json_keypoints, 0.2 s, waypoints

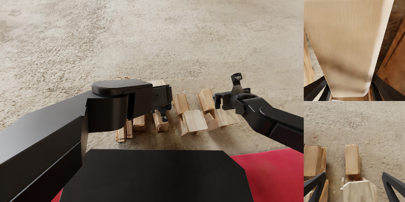R 538 -306 249, 70 0 -71, 14 -98 14, 94. L 538 -20 82, -1 2 -100, -20 98 3, 59. Base. Camera 217 23 762, 49 0 -87, 1 -100 1
{"right": {"points": [453.6, -306.1, 334.6, 530.4, -250.5, 241.6, 546.0, -362.0, 257.3]}, "left": {"points": [539.1, -23.4, 202.2, 529.9, 18.1, 83.2, 545.4, -59.1, 81.2]}, "base": [0.0, 0.0, 0.000]}

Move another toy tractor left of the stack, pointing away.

{"right": {"points": [453.6, -306.0, 334.5, 530.3, -250.0, 241.5, 545.9, -362.6, 257.3]}, "left": {"points": [528.9, -34.4, 219.4, 520.0, -12.6, 100.2, 527.4, -49.2, 98.9]}}
